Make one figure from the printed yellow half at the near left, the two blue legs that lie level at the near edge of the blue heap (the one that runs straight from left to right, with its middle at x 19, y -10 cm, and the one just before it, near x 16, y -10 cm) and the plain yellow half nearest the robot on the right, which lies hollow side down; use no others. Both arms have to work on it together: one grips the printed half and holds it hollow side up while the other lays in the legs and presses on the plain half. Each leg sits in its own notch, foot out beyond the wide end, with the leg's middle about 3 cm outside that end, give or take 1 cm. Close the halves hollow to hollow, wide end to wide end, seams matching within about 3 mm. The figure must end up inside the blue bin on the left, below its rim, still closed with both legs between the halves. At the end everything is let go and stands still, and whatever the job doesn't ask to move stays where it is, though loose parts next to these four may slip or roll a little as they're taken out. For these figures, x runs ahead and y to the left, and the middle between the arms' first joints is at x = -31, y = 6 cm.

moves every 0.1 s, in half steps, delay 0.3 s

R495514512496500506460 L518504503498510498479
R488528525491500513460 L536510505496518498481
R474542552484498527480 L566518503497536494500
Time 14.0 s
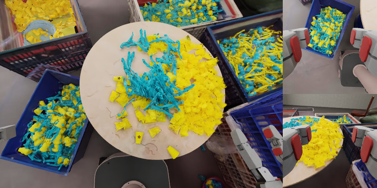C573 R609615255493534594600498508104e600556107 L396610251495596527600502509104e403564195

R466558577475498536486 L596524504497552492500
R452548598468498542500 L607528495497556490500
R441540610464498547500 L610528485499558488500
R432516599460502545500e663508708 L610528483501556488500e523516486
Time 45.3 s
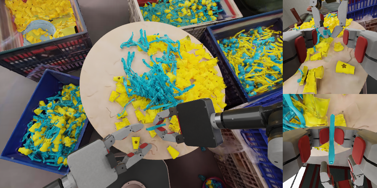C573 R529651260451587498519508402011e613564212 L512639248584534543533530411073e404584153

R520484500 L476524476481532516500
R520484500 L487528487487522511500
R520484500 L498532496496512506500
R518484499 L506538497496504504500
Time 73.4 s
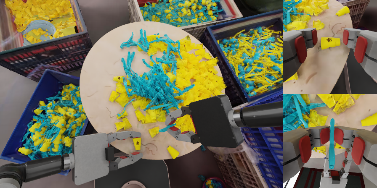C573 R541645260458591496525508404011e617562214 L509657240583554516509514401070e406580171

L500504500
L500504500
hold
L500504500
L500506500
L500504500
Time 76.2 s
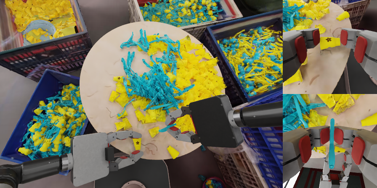C573 R541645260458591496525508404011e617562214 L509652241583553516510514401051e405581170

hold
hold
L500492500492496495500
L498484500487492493500
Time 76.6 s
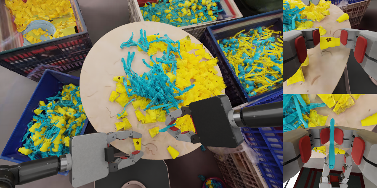C573 R541645260458591496525508404011e617562214 L509651241583553516510514402051e405581170

L494468503471482486500
L494452503460476479500
R498488496498504506500 L492442505450474474500
R497476492495510512500 L491436507442472469500
R493454485488520521500 L489434509442472469500
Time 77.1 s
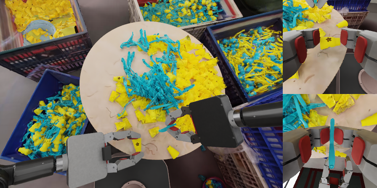C573 R541645260458591496525508404011e618562213 L509644241587548515522491403051e404581169

R490432479482526529500 L489434507440474469500
R490418477475530534500 L490434505438478469500
R488410475471534538500 L489434507438482469500
R488410477469532538500 L489434507438484471500
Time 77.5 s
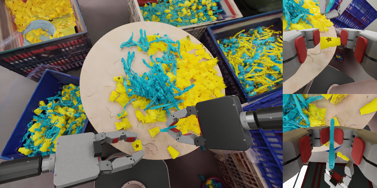C573 R539634257444583496511502401011e623564209 L507630242593533515532443425051e402580169

R488410475469528538500 L489434507436486471500e505496508
R488408475465526537500e507520462 L489434507436490469500e507494515
R486410473463524537500e499522464 L491432509436492469500
R480408474461520537500 L489434507434496470500
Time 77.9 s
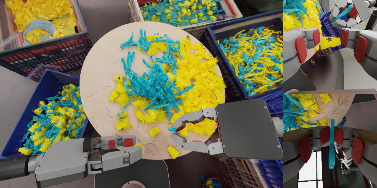C573 R536614251421561494490478403011e629567201 L504616242597518515522408467051e401579171

R478410472457514535500 L490434505434498470500
R470410471451508530500 L489434507436500471500
R462410471450502528500 L492434505436502471500
R454410472448496524500 L491434507436506471500
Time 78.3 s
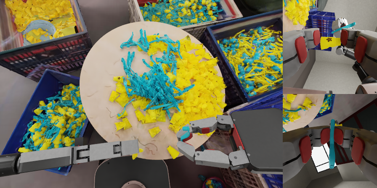C573 R532593245407535492486446417011e630570196 L503601243599501513499402519051e401577174

R448410470444490519500 L490436505436510471500
R446410467444486517500 L489432507436512471500
R448410470446484518500 L492434505436514471500e509492517
R446410469447482516500 L492434505436518473500e510488521
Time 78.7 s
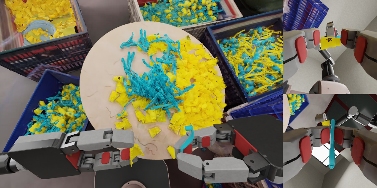C573 R522574238403511480501414448011e626569199 L501586244598485512481427565051e400575178

R446412469447480514500 L491432507438520473500
R444428473453480512500 L492442505448518476500
R442442475457482510500 L494450503456516478500
R447462482467486507500 L496466504469512485500
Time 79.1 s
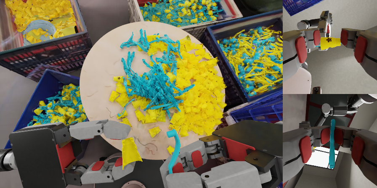C573 R511554231406488467516402490011e617567206 L498572245595470511481473594051e400573182

R451480488475492506500 L498482502485508493500
R466490493484496505500 L500492500494504498500
R482496495492498503500
R492498497
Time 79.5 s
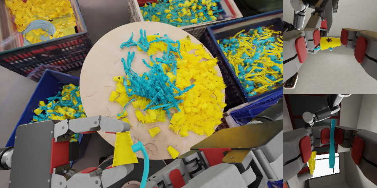C573 R499545227411473463522404517011e608565210 L497565246592462511488499599051e400571184

hold
hold
hold
R496506500500502498500
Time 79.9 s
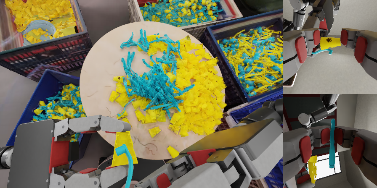C573 R497545227412470463523405522011e606566209 L497564245592461510488499599051e401571185

R492510499500506498500
R488516497500510496500
R486518495500512496500
R486520495500512496500
R486520495500514494500
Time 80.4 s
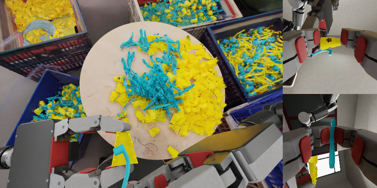C573 R495546227410471467523405521011e606569205 L497564245592461510488499599051e401571185

R490514495500510496500
R494512496500506498500
R496506498
hold
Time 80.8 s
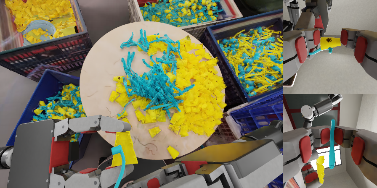C573 R492550226406474476521404519011e608575196 L497564245592461510488499599051e401571185

hold
hold
R500502502500500502500
R500504502500500504500
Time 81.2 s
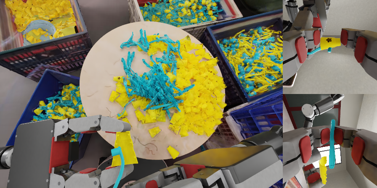C573 R492551226406475477521404518011e608577194 L497564245592461510488499599051e401571185

hold
R500502502500502502500
R500504502500502504500
hold
hold
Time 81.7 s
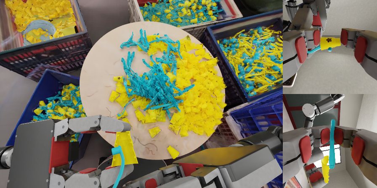C573 R492552226406474477522404518011e608577194 L497564245592461510489499599051e401571185

hold
hold
hold
hold
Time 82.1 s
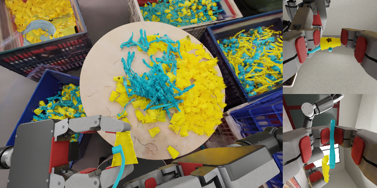C573 R492552226406473478524404517011e607577193 L497564245592461510489499599051e401571185

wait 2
R500502500498498500500
R500504500494498500500
hold
R500504500496500500500
R500504500494500500500
